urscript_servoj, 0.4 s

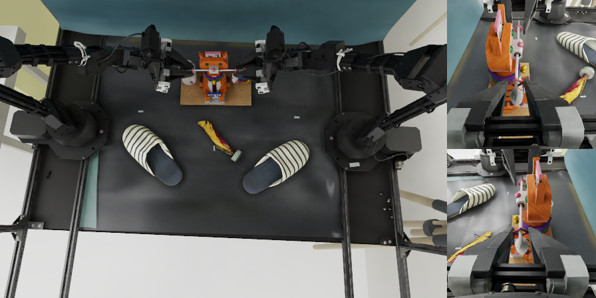R joints -37 -2 44 112 41 -131, 158 -55 177, -4 94 -33, 100 2 -4, 20. L joints 38 -8 51 -116 38 135, 155 87 172, 4 -94 -35, -100 -5 3, 21. Camera -269 -23 943, 23 0 -97, 4 -100 1
servoj([-0.6501, -0.0435, 0.7733, 1.9629, 0.7103, -2.2938]) # right
rq_move(177) # right
servoj([0.6691, -0.1329, 0.8955, -2.0317, 0.6587, 2.3581]) # left
rq_move(173) # left

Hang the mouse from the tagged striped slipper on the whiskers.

servoj([-0.6486, -0.0464, 0.7737, 1.9626, 0.7050, -2.3009]) # right
rq_move(104) # right
servoj([0.6689, -0.1325, 0.8945, -2.0301, 0.6589, 2.3616]) # left
rq_move(104) # left
